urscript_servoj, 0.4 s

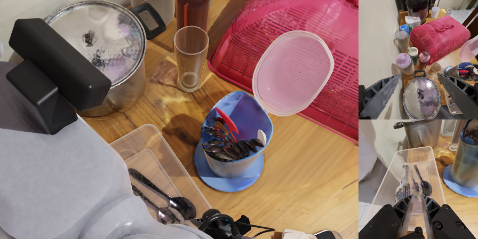R joints 29 -32 -99 -133 51 -16 -2, 145 -109 80, 6 72 -69, 97 -22 -14, 13. L joints 62 49 -73 -124 -130 47 -8, 353 293 419, 54 -17 -82, -27 -96 2, 83. Camera -38 -258 971, 33 32 -89, 70 -72 0
servoj([0.5111, -0.5584, -1.7300, -2.3250, 0.8819, -0.2854, -0.0366]) # right
rq_move(215) # right
servoj([1.0870, 0.8600, -1.2738, -2.1678, -2.2740, 0.8125, -0.1382]) # left
rq_move(0) # left

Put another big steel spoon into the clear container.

servoj([1.0639, -0.8789, -1.7663, -2.4709, 1.2042, -0.0731, 0.1670]) # right
